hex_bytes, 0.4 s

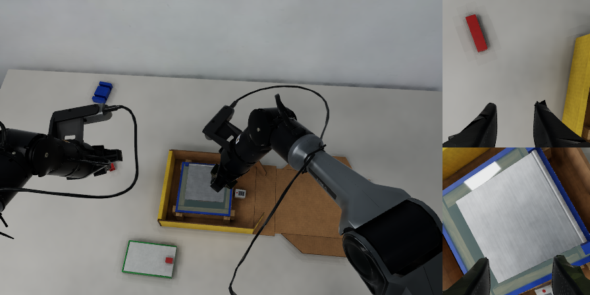R 2 726 307, -36 93 0, 53 21 82, 40. L -237 661 302, 14 93 34, 98 -18 9, 24. Camera 821, 0 89 46, 100 0 0

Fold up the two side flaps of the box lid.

7AD8EB7C77DE800A3F9828669E086E7917DFA2BC16
